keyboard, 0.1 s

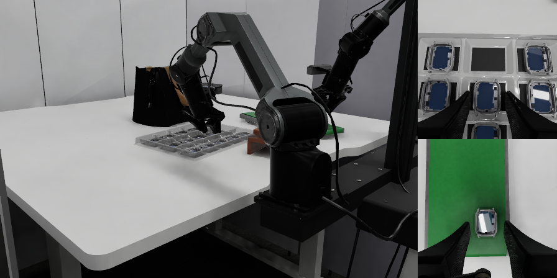R 348 226 1159, -21 90 38, 87 -1 49, 45. L 7 282 1116, 33 86 39, 77 0 -64, 45. Camera 302, 0 27 96, 100 0 0

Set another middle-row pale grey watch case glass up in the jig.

R> f1 x1 L> x1
